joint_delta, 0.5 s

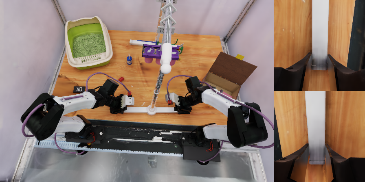R joints 17 73 30 -39 -28 -74, 163 -201 21, -3 49 -87, 100 6 0, 29. L joints -37 69 21 -12 30 42, 145 116 24, 5 -66 -75, -100 -6 -1, 31. Camera -193 27 921, 46 2 -89, 6 -100 1

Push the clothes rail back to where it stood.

R524533522514501509484 L512457477486496491482
